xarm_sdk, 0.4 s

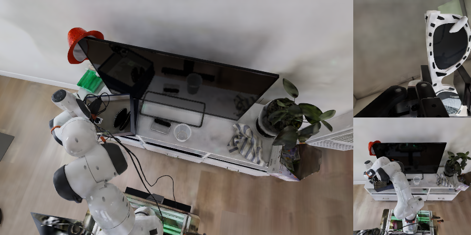R 452 480 217, 0 -1 -100, -100 -2 0, 27. Camera 253 -111 1329, 30 8 -95, 27 -96 0
arm.set_servo_cartesian([451.7, 480.4, 216.8, 179.8, -0.7, -88.6])
arm.set_gripper_position(263)

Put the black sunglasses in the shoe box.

arm.set_servo_cartesian([450.7, 477.6, 181.6, 180.0, -0.8, -88.7])
arm.set_gripper_position(0)
